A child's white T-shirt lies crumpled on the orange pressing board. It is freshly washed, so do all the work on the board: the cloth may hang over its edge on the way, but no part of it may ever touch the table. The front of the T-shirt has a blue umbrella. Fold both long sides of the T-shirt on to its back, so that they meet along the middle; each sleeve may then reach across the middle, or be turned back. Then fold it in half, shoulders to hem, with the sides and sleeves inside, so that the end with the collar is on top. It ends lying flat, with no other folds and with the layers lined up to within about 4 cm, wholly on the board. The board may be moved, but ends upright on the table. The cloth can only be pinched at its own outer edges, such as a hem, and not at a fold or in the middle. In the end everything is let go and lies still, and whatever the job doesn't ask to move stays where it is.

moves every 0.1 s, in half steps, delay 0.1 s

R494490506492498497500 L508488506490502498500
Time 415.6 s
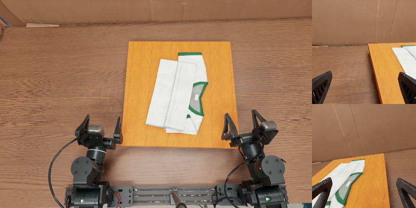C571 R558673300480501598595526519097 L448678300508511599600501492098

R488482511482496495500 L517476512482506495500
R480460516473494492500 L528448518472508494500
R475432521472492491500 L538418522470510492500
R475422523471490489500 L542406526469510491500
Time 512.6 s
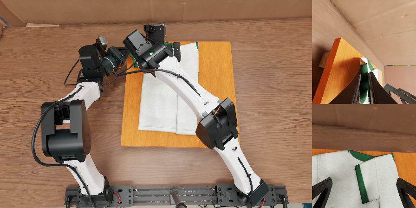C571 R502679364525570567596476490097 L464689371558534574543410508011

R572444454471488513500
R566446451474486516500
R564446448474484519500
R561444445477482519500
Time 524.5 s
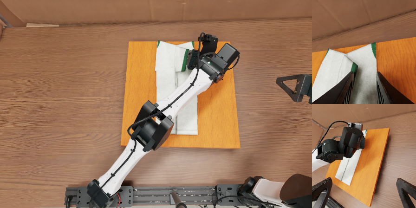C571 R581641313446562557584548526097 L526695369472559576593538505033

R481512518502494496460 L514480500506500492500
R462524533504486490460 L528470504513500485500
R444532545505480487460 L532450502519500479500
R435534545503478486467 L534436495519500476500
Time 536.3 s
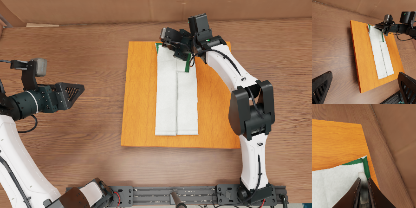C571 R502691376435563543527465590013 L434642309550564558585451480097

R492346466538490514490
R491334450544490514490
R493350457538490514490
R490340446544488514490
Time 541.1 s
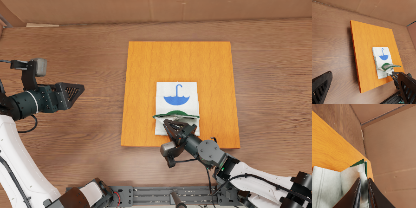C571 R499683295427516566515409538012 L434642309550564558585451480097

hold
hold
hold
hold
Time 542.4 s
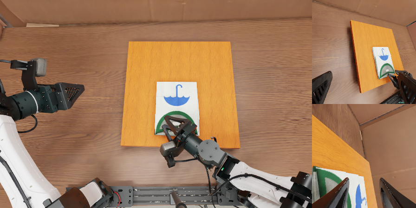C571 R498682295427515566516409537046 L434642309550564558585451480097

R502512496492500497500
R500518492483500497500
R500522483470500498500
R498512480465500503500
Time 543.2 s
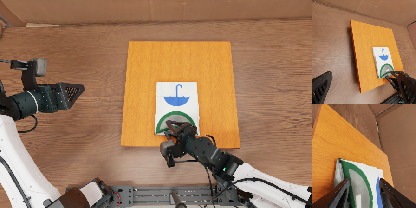C571 R500691292431539561509421561046 L434642309550564558585451480097

R490478466469500511500
R488442459481500512500
R501406466484508515540
R516390482480518514540
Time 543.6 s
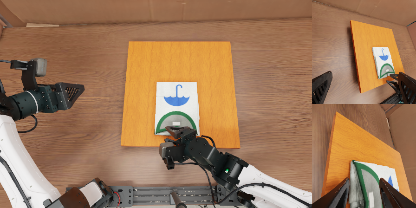C571 R500688285431550552508433574067 L434642309550564558585451480097

R531400512476530515531
R536418529473536515513
R544442538469540513506
R548450542466542513500
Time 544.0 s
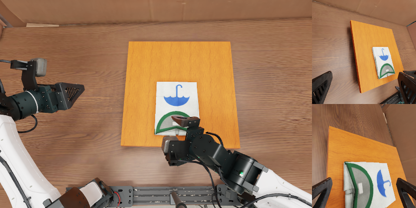C571 R504676287437555555519443580097 L434642309550564558585451480097

R547448541466542516500
R543452539466540516500
R542456535464540515500
R539458532464538518500
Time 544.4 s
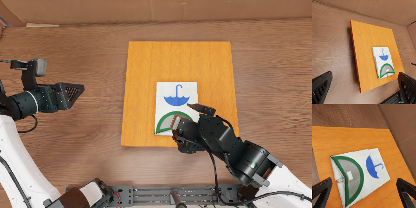C571 R514667295451565558542458581097 L434642309550564558585451480097

R536456532466538519500
R537458531466538519500
R537460531467538518500
R537460531468540519500
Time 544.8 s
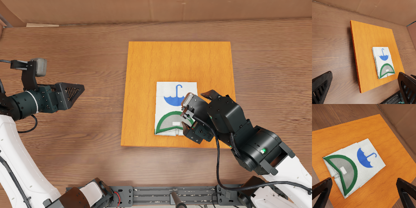C571 R521660301460572557561474575097 L434642309550564558585451480097

R535460531468540519500
R536462529468540519500
R536462529470540520500
R536462529470542520500
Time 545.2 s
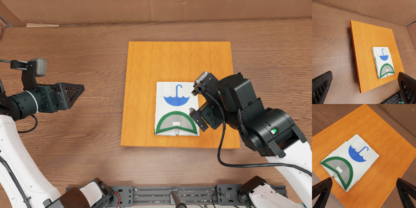C571 R527654306467578553575487565097 L434642309550564558585451480097

R533462529471542522500
R533464529473542521500
R535466528473542521500
R535466528473544521500
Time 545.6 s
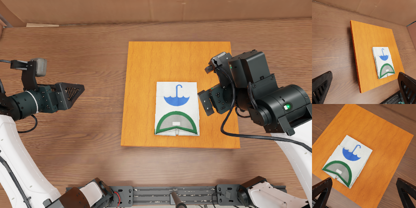C571 R534647311473583548588501547097 L434642309550564558585451480097

R529470525477538519500
R524476522481534518500
R512486510486522514500
R506496503490512510500
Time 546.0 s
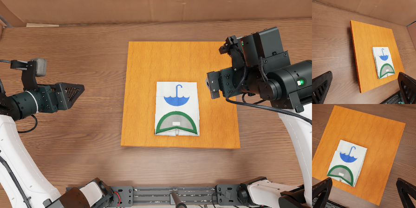C571 R539642316477587544596511527097 L434642309550564558585451480097

R502502496493506507500
R502504496494504506500
R503504494494504506500
R503504494494504506500
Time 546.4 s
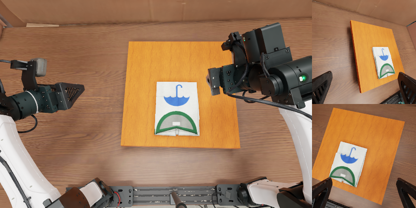C571 R539641316477587544596513525097 L434642309550564558585451480097

R502504496
hold
hold
hold
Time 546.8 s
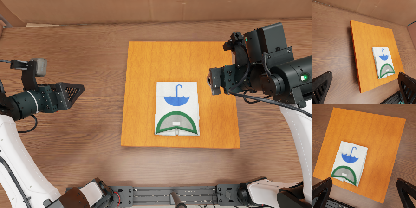C571 R539642316475587542596515524097 L434642309550564558585451480097

hold
hold
hold
hold
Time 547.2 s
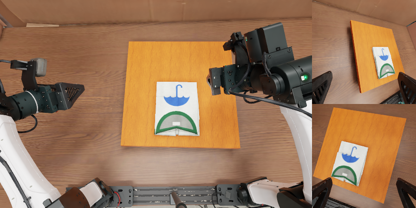C571 R539642316475587542596516524097 L434642309550564558585451480097

hold
hold
hold
hold
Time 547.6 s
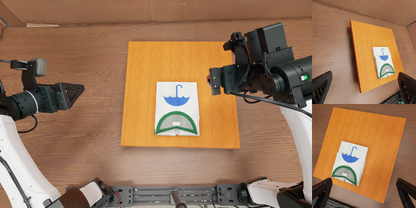C571 R539642316475587542596516524097 L434642309550564558585451480097

hold
hold
hold
hold
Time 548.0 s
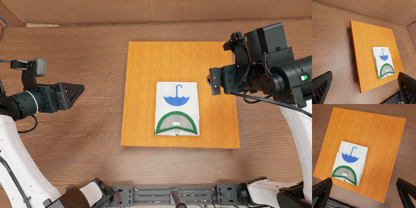C571 R539642316475587542596516524097 L434642309550564558585451480097

done
